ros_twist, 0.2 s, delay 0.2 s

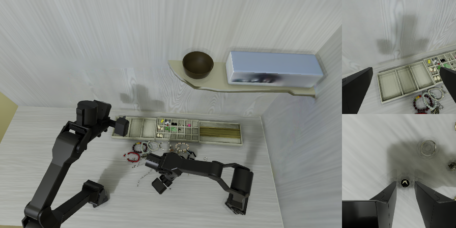R 101 -17 22, -1 -2 -100, 73 -69 1, 23. L 281 226 295, 75 -23 -62, -30 -95 -1, 86. Camera -91 -5 986, 49 0 -87, 4 -100 2

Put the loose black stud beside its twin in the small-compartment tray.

right_twist: {linear: {x: -0.002, y: 0.002, z: -0.011}, angular: {x: 0.01, y: 0.00, z: -0.02}}
right_gripper: {position: 0.006}
left_twist: {linear: {x: 0.000, y: 0.000, z: 0.000}, angular: {x: 0.00, y: 0.00, z: 0.00}}
left_gripper: {position: 0.086}
